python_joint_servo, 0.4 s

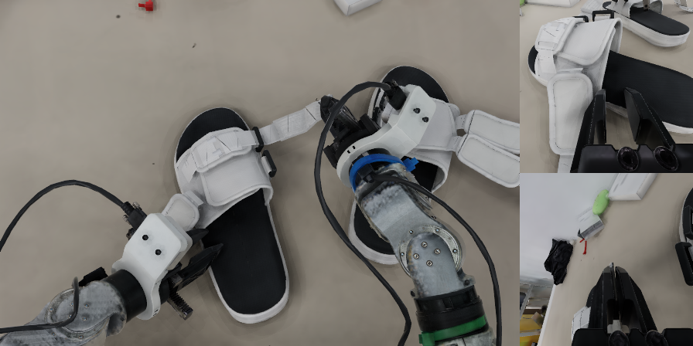R joints -43 -11 1 15 74 22 -27, 452 -81 81, 92 24 -31, -10 -62 -78, 2. L joints -53 68 -79 -7 -67 -9 -4, 315 66 32, 57 -71 -42, -78 -62 0, 18. Camera 83 28 661, 45 -4 -89, -8 -100 0
right.servo_j([-0.743, -0.197, 0.021, 0.265, 1.292, 0.389, -0.474])
right.gripper.move(0.002)
left.servo_j([-0.918, 1.188, -1.385, -0.129, -1.178, -0.157, -0.075])
left.gripper.move(0.018)

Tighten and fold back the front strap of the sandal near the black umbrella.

right.servo_j([-0.830, -0.271, 0.175, 0.194, 1.153, 0.466, -0.466])
right.gripper.move(0.000)
left.servo_j([-0.914, 1.220, -1.418, -0.141, -1.188, -0.079, -0.055])
left.gripper.move(0.019)
